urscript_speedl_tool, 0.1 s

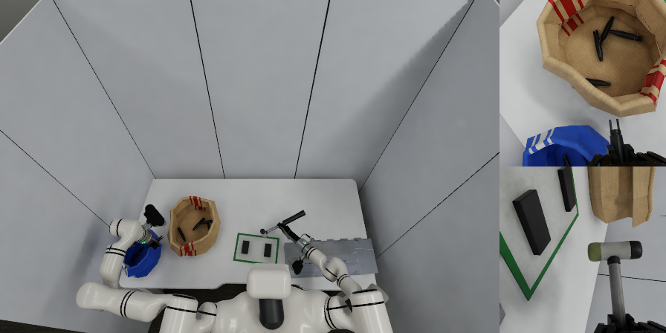R 108 1356 532, -59 35 73, -29 -93 21, 13. L -433 1232 420, -2 98 21, 68 16 -71, 15. Camera 1459, -2 84 54, 100 3 0

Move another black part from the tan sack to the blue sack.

speedl(in_tool([0.000, 0.000, 0.000, 0.00, 0.00, 0.00]), a=5) # right
rq_move(255) # right
speedl(in_tool([-0.194, -0.144, 0.062, 0.07, -0.24, 0.04]), a=5) # left
rq_move(212) # left
